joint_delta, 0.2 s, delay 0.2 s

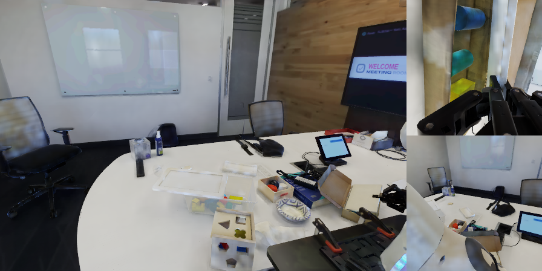R joints -87 57 14 -110 63 123 -79, 331 -398 93, 80 40 -45, 35 31 88, 6. Camera -164 604 670, 90 -28 -35, -29 -96 2

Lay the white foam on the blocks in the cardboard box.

R522514490526482496563494
